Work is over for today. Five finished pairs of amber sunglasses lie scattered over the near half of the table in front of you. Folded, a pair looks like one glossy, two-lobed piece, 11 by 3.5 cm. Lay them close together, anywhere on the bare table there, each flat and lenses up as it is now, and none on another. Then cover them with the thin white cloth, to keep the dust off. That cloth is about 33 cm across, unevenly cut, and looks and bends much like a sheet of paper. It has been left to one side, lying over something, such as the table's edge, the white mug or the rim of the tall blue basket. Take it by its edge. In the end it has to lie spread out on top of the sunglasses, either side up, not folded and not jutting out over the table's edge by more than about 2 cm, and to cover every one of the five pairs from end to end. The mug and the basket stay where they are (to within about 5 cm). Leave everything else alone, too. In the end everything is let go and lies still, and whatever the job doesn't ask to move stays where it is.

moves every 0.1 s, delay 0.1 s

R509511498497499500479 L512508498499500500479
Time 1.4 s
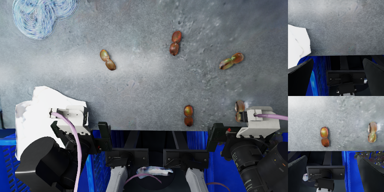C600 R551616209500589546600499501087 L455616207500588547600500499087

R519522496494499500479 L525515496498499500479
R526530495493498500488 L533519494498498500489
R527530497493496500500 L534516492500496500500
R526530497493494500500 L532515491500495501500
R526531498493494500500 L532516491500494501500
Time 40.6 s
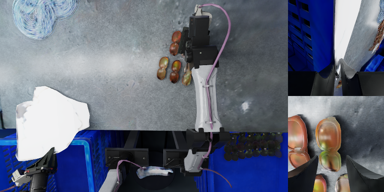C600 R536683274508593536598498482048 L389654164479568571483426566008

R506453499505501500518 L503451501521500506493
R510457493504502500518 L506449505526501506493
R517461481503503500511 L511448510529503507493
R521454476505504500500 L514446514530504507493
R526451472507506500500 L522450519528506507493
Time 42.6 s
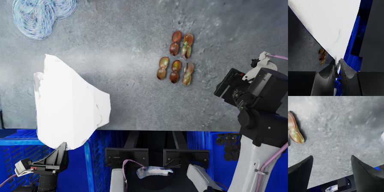C600 R567651231516594532591498459066 L419630185503533594503406533008

R513482473 L509494503506501495493
R511483475502500500500 L509494503506501495493
R510485475 L509494503506501495493
R512485474502500500500 L509494502506500495493
R508486481 L507494502505500496493
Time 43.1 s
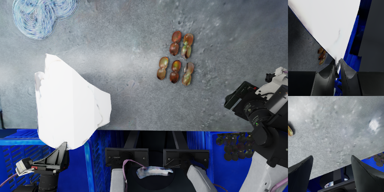C600 R574646222517594530589498455066 L420630185504532595502405532008

R505488483502499500500 L505495502504500498493
R504490483 L502497501
R505490482501500500500
R505489484
R503488485
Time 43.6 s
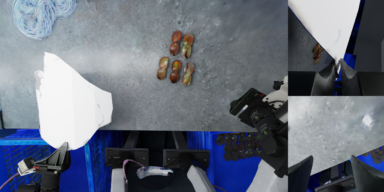C600 R577644217517594530588498453066 L421628186505528596499404528008

R503489485
R503489485502500500500
R503490486
R502491489
R500492491
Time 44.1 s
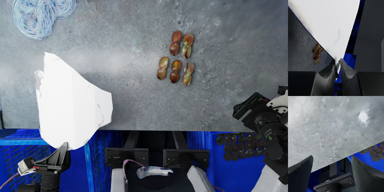C600 R579643214518594529588498452066 L421628186505528596499404528008

R498492492503498500500
R498492492503498500500
R499492492
R499492493
R499493495
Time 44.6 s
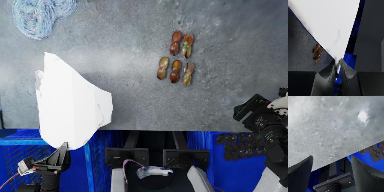C600 R579642213517594530588499453066 L421628186505528596499404528008

R498497497
R499500498
R500502499
hold
hold
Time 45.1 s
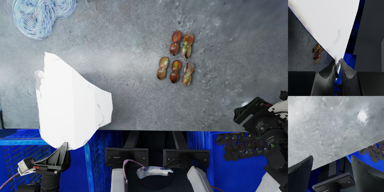C600 R579641212517593532589500454066 L421628186505528596499404528008

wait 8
L513502508500504500493
L525505516500508500493
L535506522499510498493
L537505523499510495493
L537505522498509492493
L537506522497508491493
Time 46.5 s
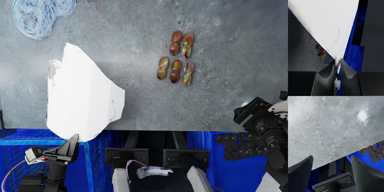C600 R579641212517593532589500454066 L431631194516528595511404526008

L537507522496508491493
L537507522496508490493
L536508521495507490493
L535508521494507490493
L534509522494507491493
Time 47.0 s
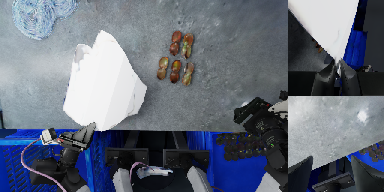C600 R579641212517593532589500454066 L447634204532526591515404522008

L533509523494507493493
L533510523493506493493
L532512523493506494493
L531514524493506494493
L530515525493506495493
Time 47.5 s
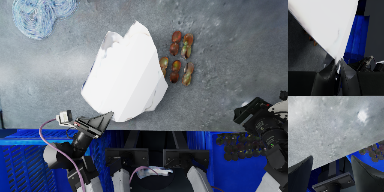C600 R579641212517593532589500454066 L463636214548526584517403520008

L531515525493506496493
L531515526493506497493
L531514526494506498493
L530511528495506499493
L529507530497507500493
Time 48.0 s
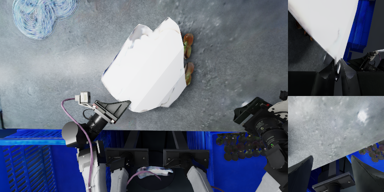C600 R579641212517593532589500454066 L478642222561528574517404522008

L529502532499507500493
L529499534501507500493
L531499533501507500493
L531503533500507501493
L530506532500508501493
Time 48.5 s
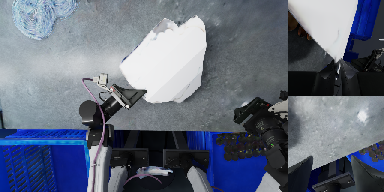C600 R579641212517593532589500454066 L492647232572529563520404522008

L523516528501506502493
L516524524501504503493
L507533517499501504493
L501536514500500505493
L498535511501499505493
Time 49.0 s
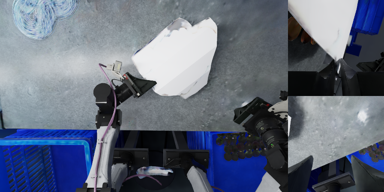C600 R579641212517593532589500454066 L500658238576532556523406524008

L498535507500499505493
L498534503498499505493
L498527502498499504493
L499523502499499503493
L499521502499499503493
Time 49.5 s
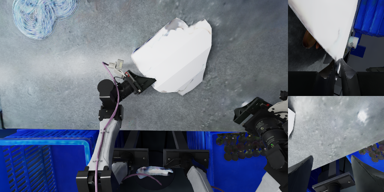C600 R579641212517593532589500454066 L499667240575535556526406523008

L499523501497499503493
L498522501497499503493
L498520502498499503493
L498520502499499503493
L498520501498499503493
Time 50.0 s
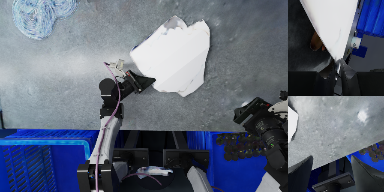C600 R579641212517593532589500454066 L499672240575536556528407524008

L498520501498499503493
L498517501498499502493
L499514501
L499512501
L499511501
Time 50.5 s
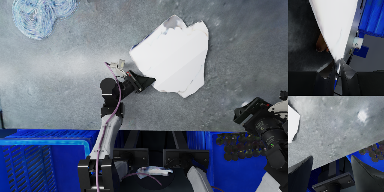C600 R579641212517593532589500454066 L499674240575537555528407524008

L499510501
L499511501
L499509501
L499505501
L499502501
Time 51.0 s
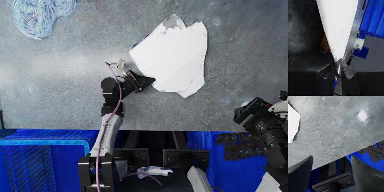C600 R579641212517593532589500454066 L499677240574538555529408526008

hold
hold
hold
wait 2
L500500500500500500531
L500500500500500500531
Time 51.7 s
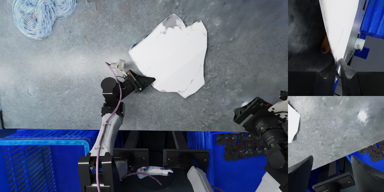C600 R579641212517593532589500454066 L499677240574539555529408525012

L500499500500500500523
hold
hold
hold
hold
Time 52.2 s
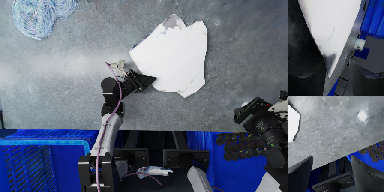C600 R579641212517593532589500454066 L499677240573539556530408526038

L489499492
L477499484
L470494476501501500522
L467483476504501499522
L476464482507503499512
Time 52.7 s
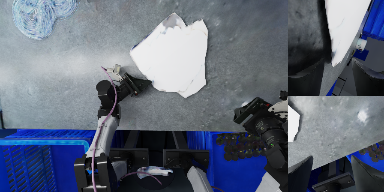C600 R579641212517593532589500454066 L492680234572543555529410532054

L484454486508504499500
L489448490509505500500
L489445495510504500500
L492455502511503500500
L495466507511502500500
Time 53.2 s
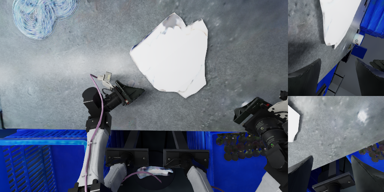C600 R579641212517593532589500454066 L486669227573543553529410533060

L498478505508502500500
L498482504506502499500
L498482505506501499500
L498482505506501499500
L498484505505501500500
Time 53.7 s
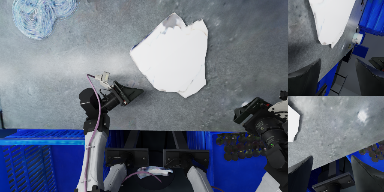C600 R579641212517593532589500454066 L485665228573541554529409529060

L499488504504501500500
L500494501
hold
hold
hold
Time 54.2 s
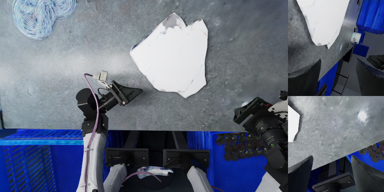C600 R579641212517593532589500454066 L485662229574539555530408525060

hold
hold
hold
hold
hold
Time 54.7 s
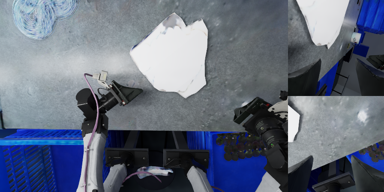C600 R579641212517593532589500454066 L485662229574538555530408525060

hold
hold
hold
hold
hold
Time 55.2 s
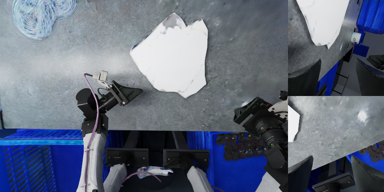C600 R579641212517593532589500454066 L485662229574538555530408525060

done
